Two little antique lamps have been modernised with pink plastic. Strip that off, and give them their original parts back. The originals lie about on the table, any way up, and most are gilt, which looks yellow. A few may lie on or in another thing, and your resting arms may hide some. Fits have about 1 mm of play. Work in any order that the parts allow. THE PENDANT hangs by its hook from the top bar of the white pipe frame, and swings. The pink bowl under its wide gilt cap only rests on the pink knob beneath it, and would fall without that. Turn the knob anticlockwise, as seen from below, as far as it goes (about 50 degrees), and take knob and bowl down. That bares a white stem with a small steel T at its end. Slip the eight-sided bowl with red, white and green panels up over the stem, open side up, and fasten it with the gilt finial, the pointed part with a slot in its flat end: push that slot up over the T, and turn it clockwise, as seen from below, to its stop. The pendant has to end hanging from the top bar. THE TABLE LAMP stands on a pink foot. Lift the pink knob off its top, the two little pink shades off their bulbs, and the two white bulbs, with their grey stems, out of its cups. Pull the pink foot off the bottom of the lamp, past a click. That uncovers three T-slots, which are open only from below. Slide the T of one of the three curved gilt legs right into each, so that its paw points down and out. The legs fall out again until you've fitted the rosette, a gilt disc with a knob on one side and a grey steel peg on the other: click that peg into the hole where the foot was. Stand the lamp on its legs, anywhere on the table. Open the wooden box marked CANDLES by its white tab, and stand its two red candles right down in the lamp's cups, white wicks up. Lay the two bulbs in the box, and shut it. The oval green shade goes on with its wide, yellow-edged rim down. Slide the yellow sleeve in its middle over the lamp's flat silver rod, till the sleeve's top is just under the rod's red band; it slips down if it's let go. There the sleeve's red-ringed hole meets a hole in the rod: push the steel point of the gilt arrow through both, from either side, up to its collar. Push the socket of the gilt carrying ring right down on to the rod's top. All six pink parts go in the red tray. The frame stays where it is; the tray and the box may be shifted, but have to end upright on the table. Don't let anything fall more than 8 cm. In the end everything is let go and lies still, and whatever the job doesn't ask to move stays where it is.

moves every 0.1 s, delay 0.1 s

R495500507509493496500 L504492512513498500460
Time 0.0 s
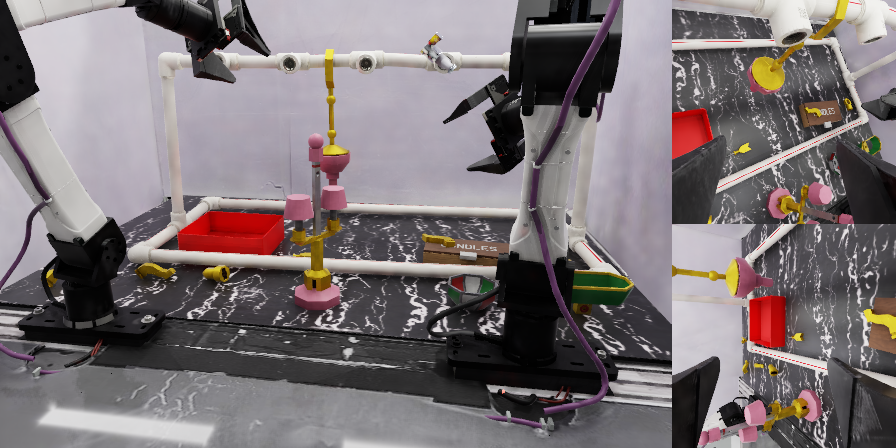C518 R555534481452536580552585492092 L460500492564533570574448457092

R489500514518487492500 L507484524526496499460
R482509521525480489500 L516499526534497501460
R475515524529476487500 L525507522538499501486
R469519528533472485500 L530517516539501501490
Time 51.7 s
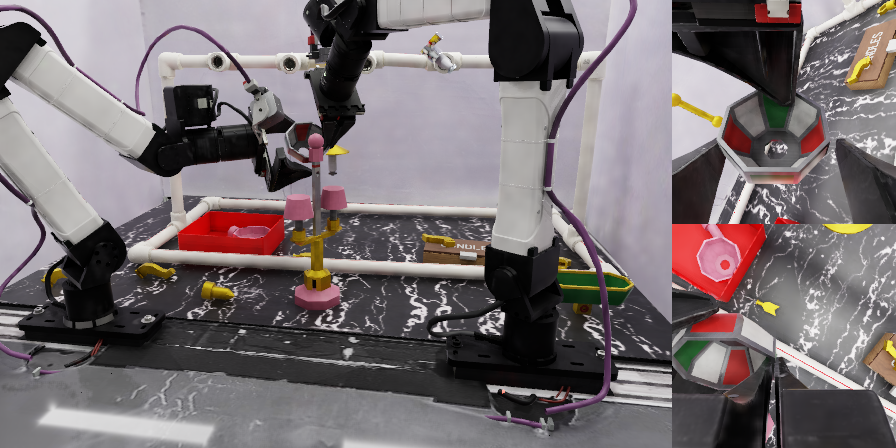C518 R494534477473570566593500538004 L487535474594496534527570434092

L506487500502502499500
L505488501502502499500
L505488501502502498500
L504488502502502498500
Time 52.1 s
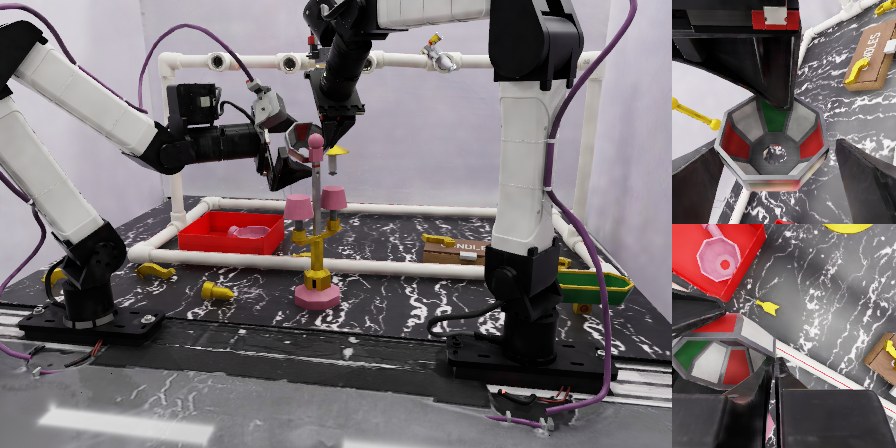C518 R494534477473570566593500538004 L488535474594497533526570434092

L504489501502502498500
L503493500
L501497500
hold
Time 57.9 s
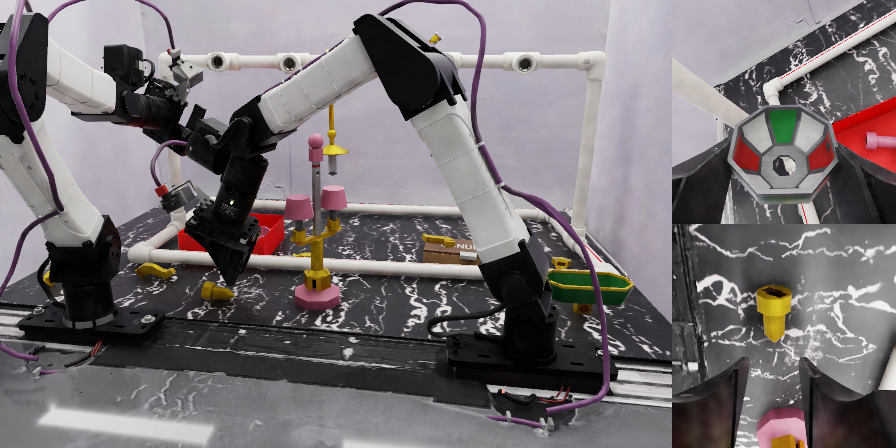C518 R455584441460591505508498600043 L422535510533521592582541461076

R499497501
R499498501
R499498501
R499498501
R499498501
R499498501
R499498501
R499498501
R499498501
R499498501
R499498501
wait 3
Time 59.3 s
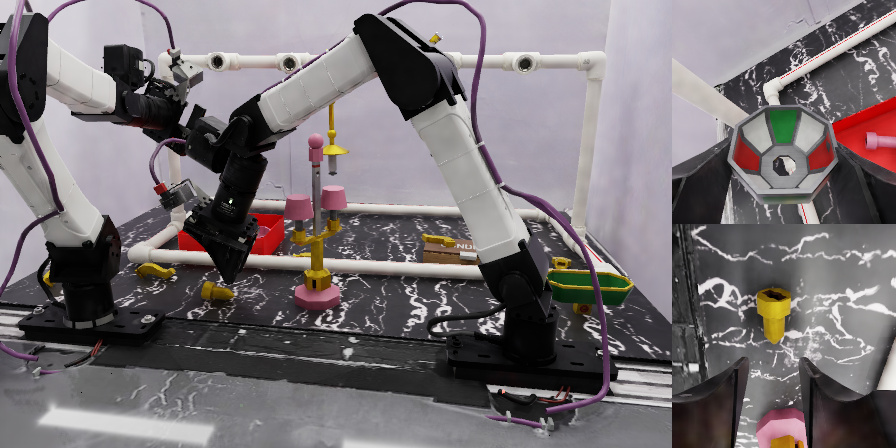C518 R454583441459591506508497600043 L422535510533521592582541461076

hold
R499506500
R497512500499500498500
R497512500
R495515500
R496514500498500498500
R495512501
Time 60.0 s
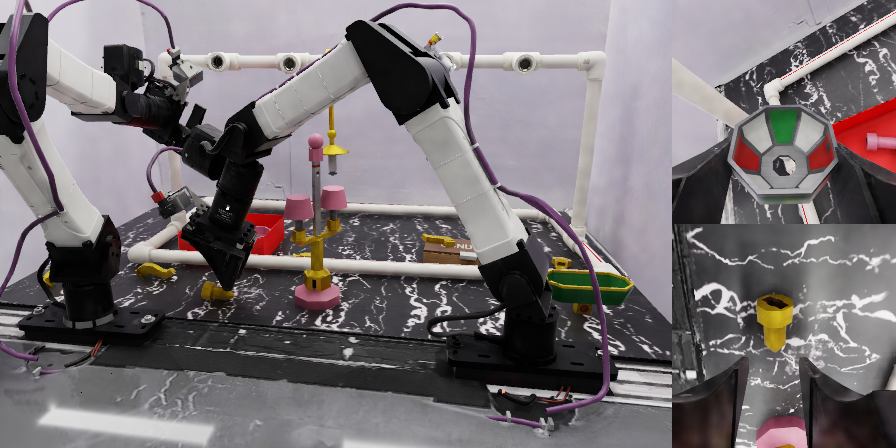C518 R454586441461592505507498600043 L422535510533521592582541461076

R495510501
R497510500
R497510500499501499500
R495510501
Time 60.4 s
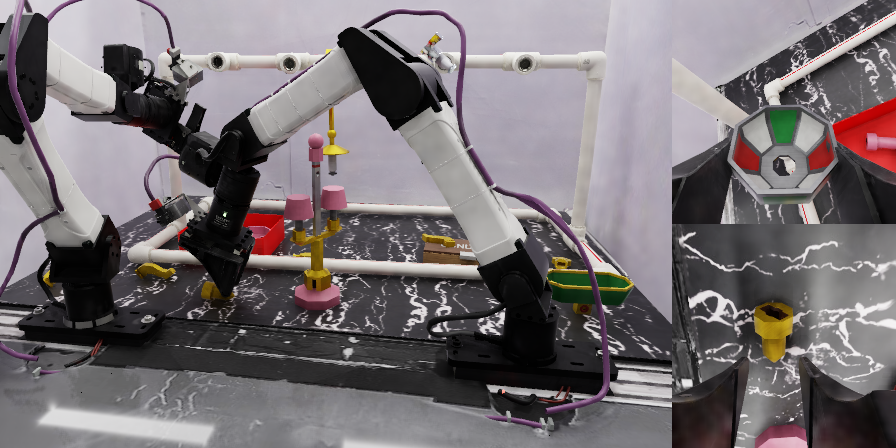C518 R453589441462593504507499600043 L422535510533521592582541461076

R494511501
R496508501
R497505501
R497502501
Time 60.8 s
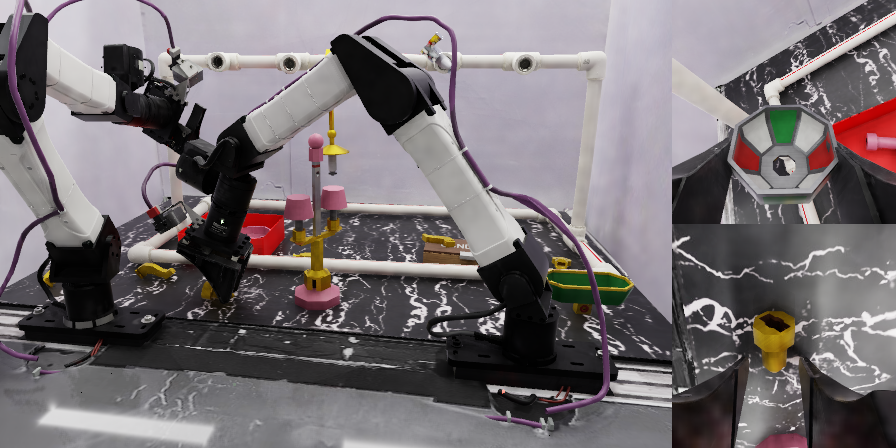C518 R452592441464593503507500600043 L422535510533521592582541461076

R497501501
R498501501
hold
hold
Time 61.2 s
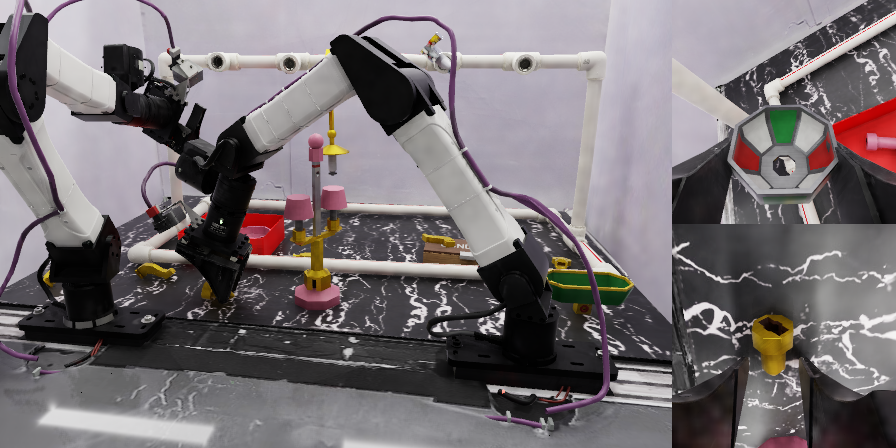C518 R451592441463593503508499600043 L422535510533521592582541461076

hold
R501502499
R502502499
R502502499
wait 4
R501501499500500499463
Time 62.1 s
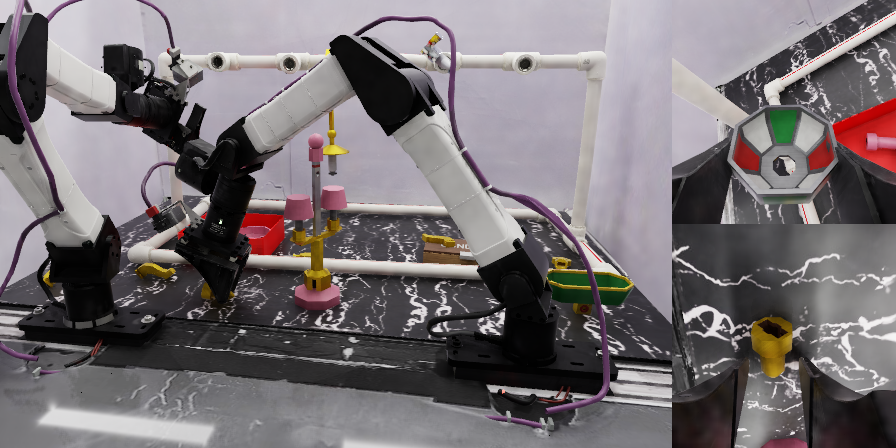C518 R451592441462593504508499600043 L422535510533521592582541461076

R501501500500500499463
R501501499500500499474
R501501499499500499489
R501501499499500499489
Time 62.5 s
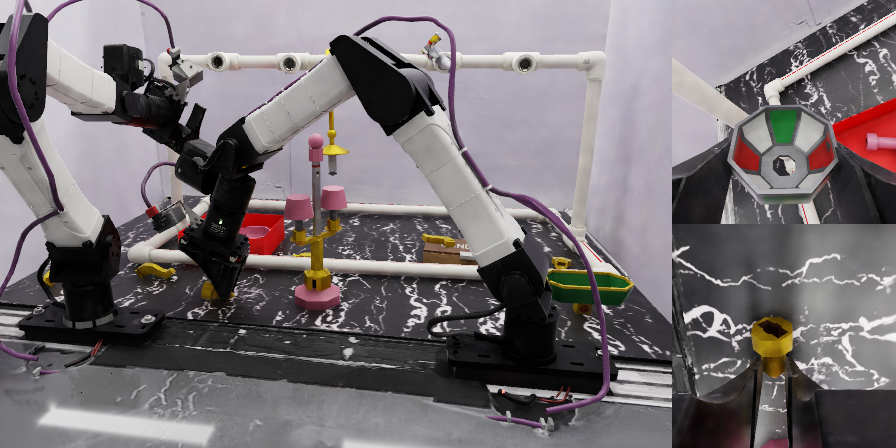C518 R451592441462593504508499600019 L422535510533521592582541461076

R501501499499500499489
hold
hold
hold
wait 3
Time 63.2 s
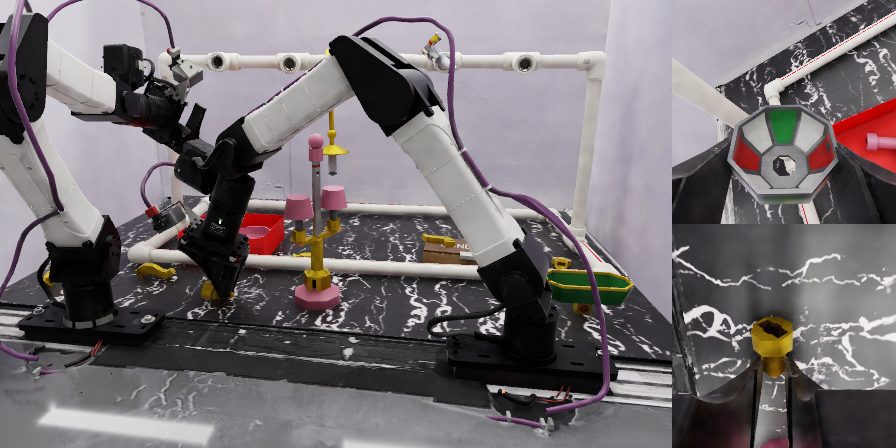C518 R451592441463593503508500600019 L422535510533521592582541461076

R508493497499500497490
R514485494498500494490
R513471498498500495490
R508457504500500498490
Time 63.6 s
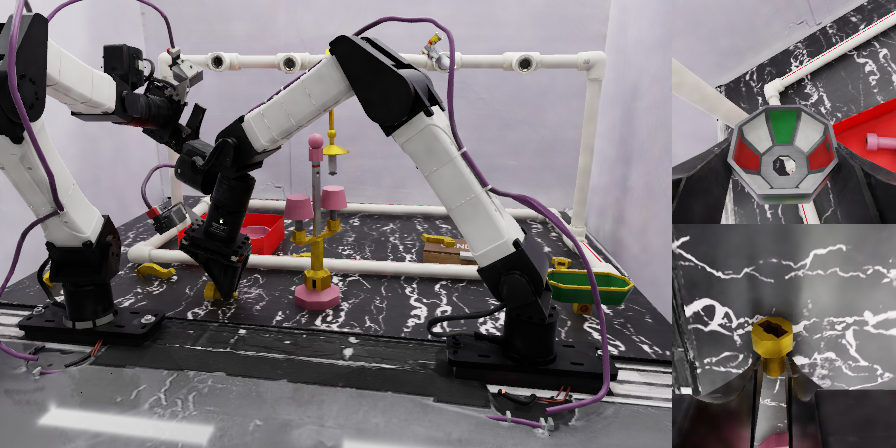C518 R453592440466594502508501600019 L422535510533521592582541461076

R498443525502502508490
R493435544503505516490
R499433568505509526490
R506431588506513534490
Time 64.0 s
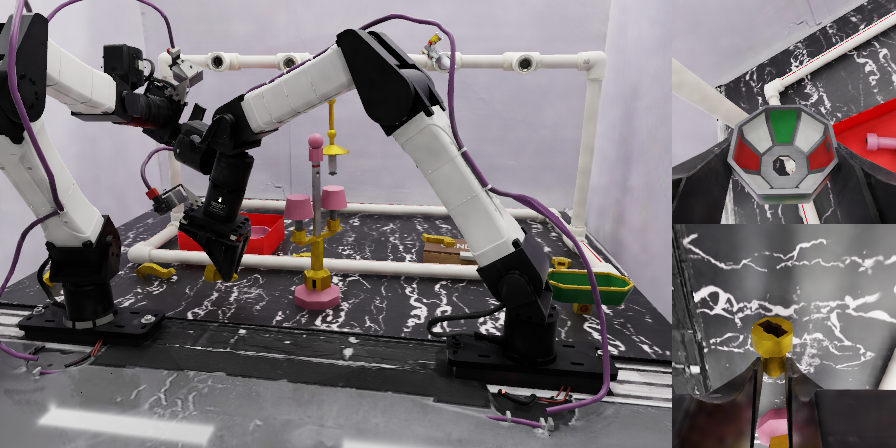C518 R453583445465594501511503599019 L422535510533521592582541461076

R517432598512516541490
R523436599518518545490
R529442583524517545490
R528443573528517546490
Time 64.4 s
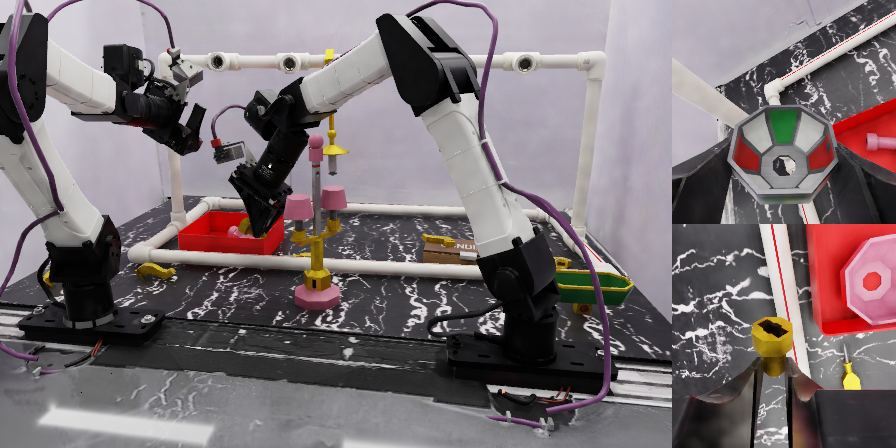C518 R464574472443581516533504594019 L422535510533521592582541461076

R528440560532516546490
R529432555535515546490
R538429550538516544490
R546426546540518543490
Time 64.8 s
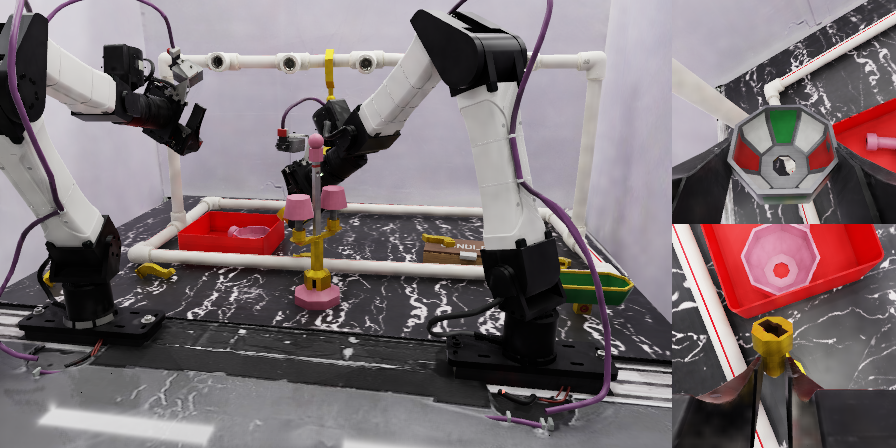C518 R478574486429557541551502586019 L422535510533521592582541461076

R552430539539519540490
R555434532539519537490
R553444527536518533490
R552456524532517528490
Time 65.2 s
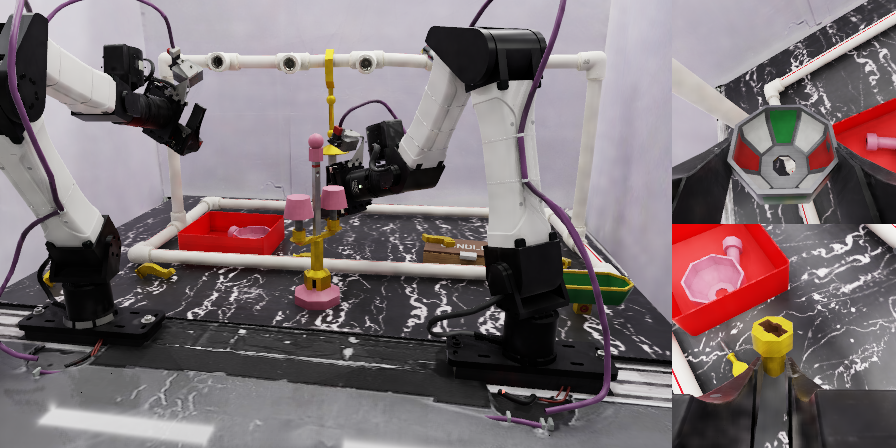C518 R493570495428526565567501574019 L422535510533521592582541461076

R544476519524514521490
R538489512517511515490
R523478508515507511490
R514468505515505508490 L500500500
